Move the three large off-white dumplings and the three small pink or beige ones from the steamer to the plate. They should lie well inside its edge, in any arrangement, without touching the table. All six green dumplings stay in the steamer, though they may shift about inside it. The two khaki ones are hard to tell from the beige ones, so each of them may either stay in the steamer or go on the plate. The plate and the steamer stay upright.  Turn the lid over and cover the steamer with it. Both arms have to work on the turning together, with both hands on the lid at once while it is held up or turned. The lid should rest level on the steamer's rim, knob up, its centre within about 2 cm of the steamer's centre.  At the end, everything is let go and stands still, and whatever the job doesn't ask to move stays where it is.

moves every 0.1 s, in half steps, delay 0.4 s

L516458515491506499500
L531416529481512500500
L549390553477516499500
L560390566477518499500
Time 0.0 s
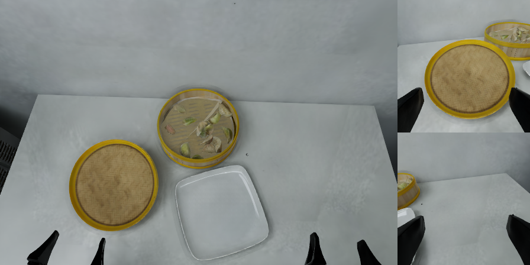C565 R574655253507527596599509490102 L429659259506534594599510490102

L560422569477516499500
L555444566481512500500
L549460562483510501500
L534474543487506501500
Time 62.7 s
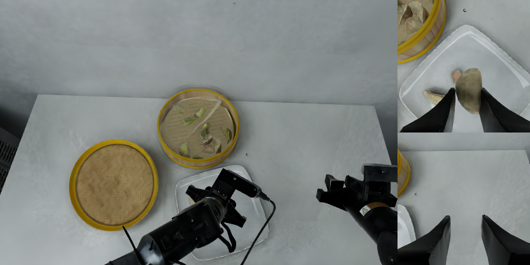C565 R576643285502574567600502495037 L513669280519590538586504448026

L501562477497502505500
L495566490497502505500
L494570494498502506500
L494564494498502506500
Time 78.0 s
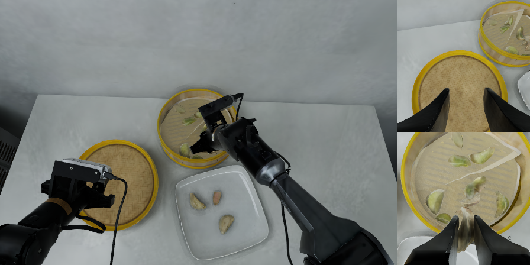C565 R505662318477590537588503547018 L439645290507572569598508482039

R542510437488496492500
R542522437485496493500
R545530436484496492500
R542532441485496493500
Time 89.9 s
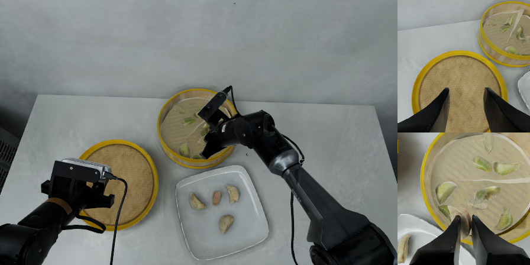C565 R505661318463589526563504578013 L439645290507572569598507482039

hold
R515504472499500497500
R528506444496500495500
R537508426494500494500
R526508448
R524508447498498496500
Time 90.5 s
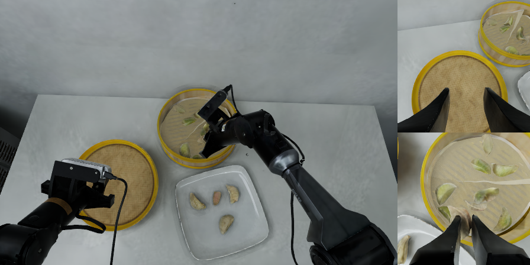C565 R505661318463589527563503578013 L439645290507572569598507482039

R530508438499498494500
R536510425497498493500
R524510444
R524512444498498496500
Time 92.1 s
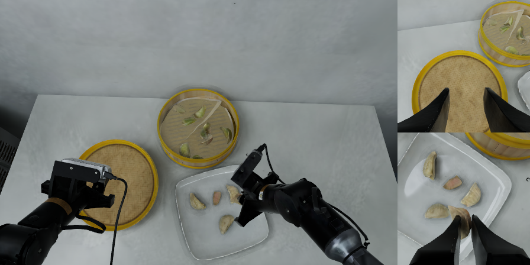C565 R526665278473595518563504577013 L439645290507572569598507482039

R499554490
R498558492499498497500
R499558490
R499550490
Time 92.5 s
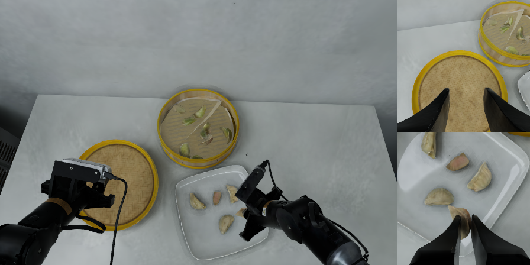C565 R530674271476596516564503577013 L439645290507572569598507482039

R499544490
R496536491
R496532491
R496530491
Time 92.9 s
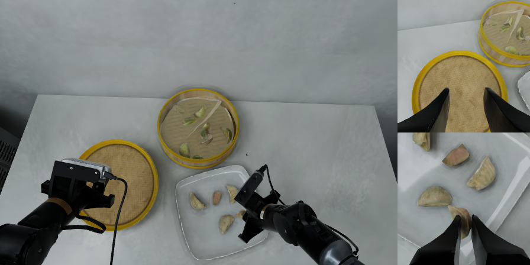C565 R530681271476596517564502577013 L439645290507572569598507482039

R499532490
R499532490
R499530490
R499524490
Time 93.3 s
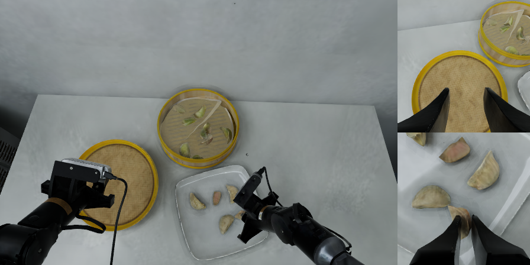C565 R530684271476596517564502577013 L439645290507572569598507482039

R499518490
R500516488
R500514488
R500514488
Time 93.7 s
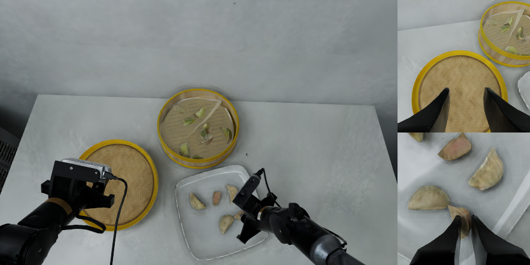C565 R530687271476596517563502577013 L439645290507572569598507482039

R499514490
R499512490
R499508494
R499506494
R499506494
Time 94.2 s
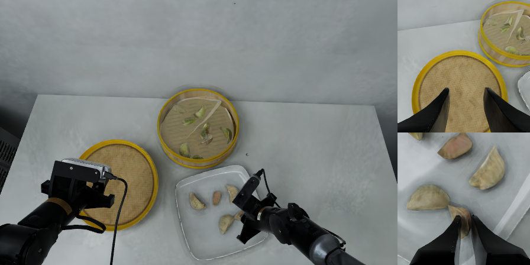C565 R530688271476596517563502577013 L439645290507572569598507482039

R499504494
R499504494
R500504496
R500504496
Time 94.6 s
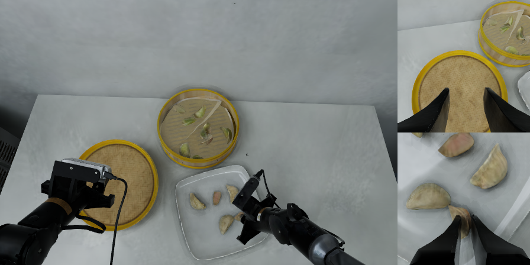C565 R530688271476596517563502578012 L439645290507572569598507482039

R500504496
R500502496
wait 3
R501456498498502499524
R501408498498502499524
R494378520502520504513
R489366550512536508500
R482392574516544508500
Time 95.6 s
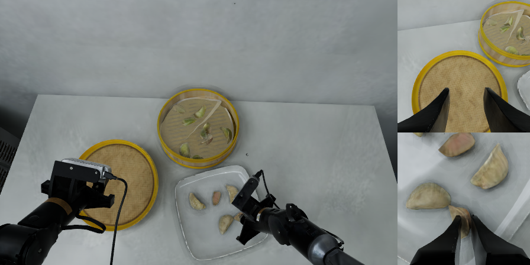C565 R530688270476596516563502578017 L439645290507572569598507482039

R480416584515544507500
R481438578513538506500
R479454581513536506500
R478462588513538506500
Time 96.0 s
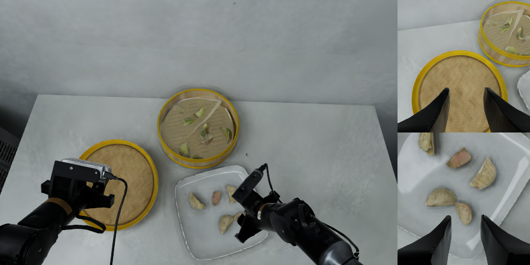C565 R528674271477596516570505571035 L439645290507572569598507482039

R479464586512534508500
R479468589512536508500
R477470592513536506500
R479470586513534506500
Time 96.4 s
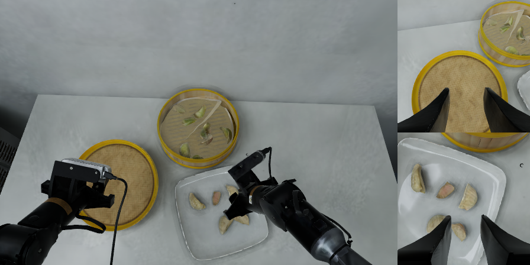C565 R523667282480595524583503556035 L439645290507572569598507482039

R479470589515536507500
R479472593515538507500
R480472587515536507500
R481472590515536507500
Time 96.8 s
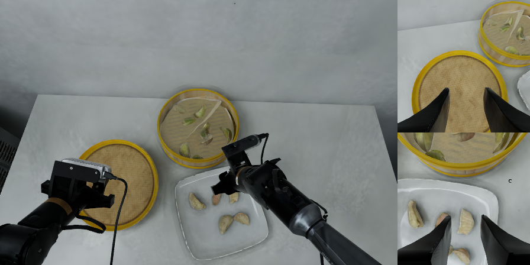C565 R518667295483594530592504539035 L439645290507572569598507482039

R480470591514538509500
R483468586512534508500
R483470586513536506500
R484472585513536506500
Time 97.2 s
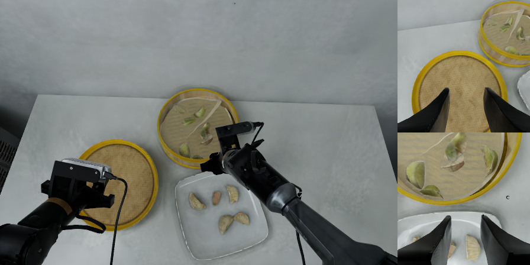C565 R513668308489592537598504520035 L439645290507572569598507482039

R486474581513534506500
R496472559511524505500
R499476549511520505500
R502478546512516503500
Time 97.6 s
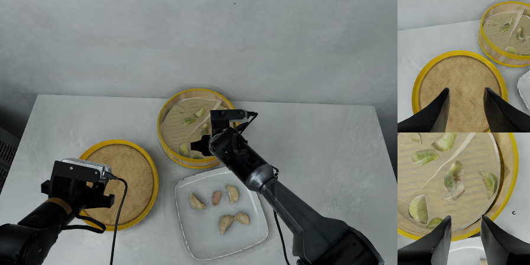C565 R508668319493591540600506504035 L439645290507572569598507482039

R499478547512516503500
R501478543511514505500
R504474538510512504500
R506472535510510504500
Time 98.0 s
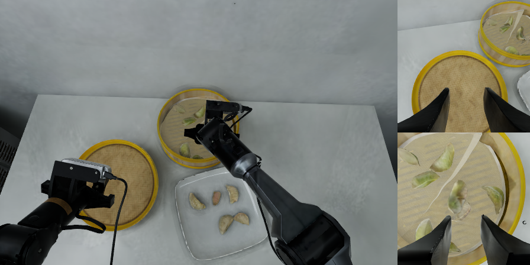C565 R505670327498590543599507491035 L439645290507572569598507482039

R507470533511510502500
R507470533511510502500
R507470533511510502500
R508468529511510502500
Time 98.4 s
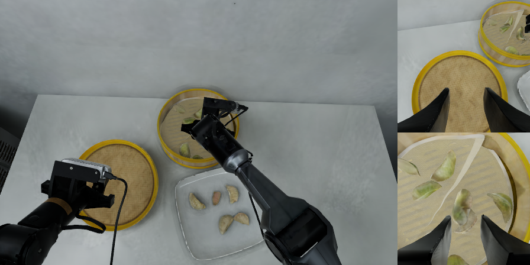C565 R503673331499590544599507486035 L439645290507572569598507482039

R511466524510508504500
R510464521510506504500
R512462519511504502500
R512460519511504502500
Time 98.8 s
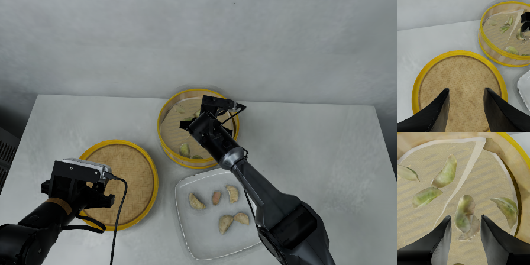C565 R502675333501590544598507483035 L439645290507572569598507482039

R512462519510504504500
R512462519510504504500
R509466515510504504500
R509470513508502503500
R507478511
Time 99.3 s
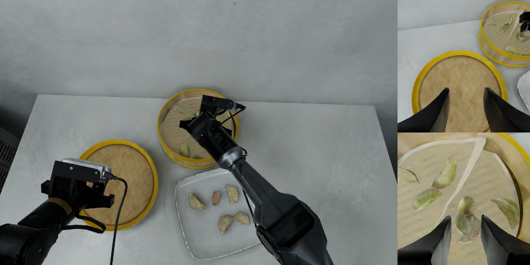C565 R502675334501590544598507482035 L439645290507572569598507482039

R505490508
R502498504
hold
hold
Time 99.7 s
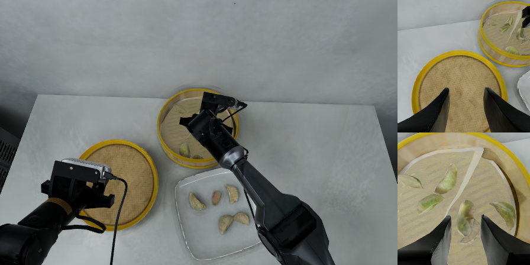C565 R503671335501588547598509481035 L439645290507572569598507482039

hold
hold
hold
hold
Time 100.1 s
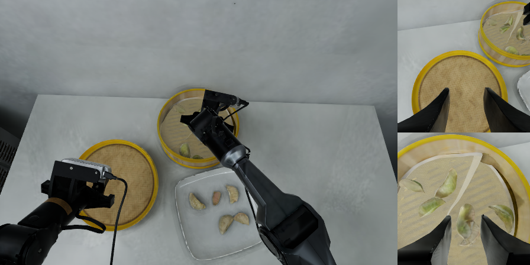C565 R503670336501588548598510481035 L439645290507572569598507482039

hold
hold
hold
R498522503495500497500
R498540506492502495500
